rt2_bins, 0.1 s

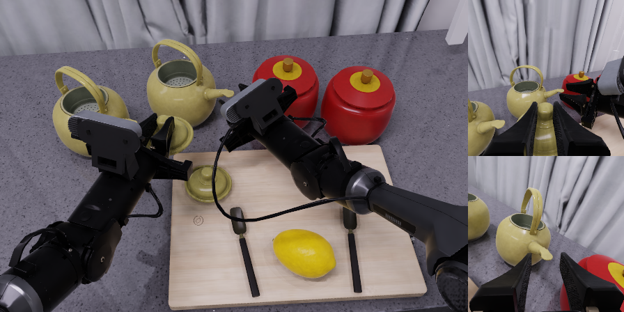R 529 -15 110, 85 47 -22, 52 -82 25, 37. L 426 100 175, 91 -39 -13, -39 -92 2, 19. Camera 15 32 641, 59 -5 -80, -9 -100 0

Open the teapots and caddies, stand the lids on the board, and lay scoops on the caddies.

0 124 123 132 128 130 127 159 117 125 124 128 129 123 218
